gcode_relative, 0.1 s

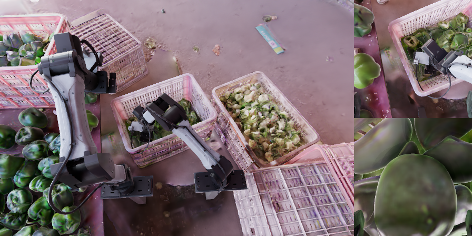R 338 153 146, 6 24 -97, 99 -15 2, 95. L 280 233 665, 47 -1 -88, -3 -100 -1, 98. Camera -180 -18 1202, 51 -1 -86, -6 -100 -2

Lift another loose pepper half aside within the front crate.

T1 G91 G1 X0.4 Y1.5 Z-5.1 A0.0 B0.0 C0.0 S96.1
